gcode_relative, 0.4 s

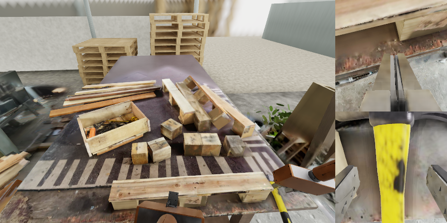R 615 -447 45, 31 17 -94, -16 -96 -23, 47. L 498 -15 124, 59 -10 -80, -17 -99 0, 0. Base. Camera 246 -1 645, 84 0 -54, 0 -100 0

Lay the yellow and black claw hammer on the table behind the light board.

T1 G91 G1 X3.8 Y5.1 Z-21.5 A0.4 B1.2 C0.6 S46.9
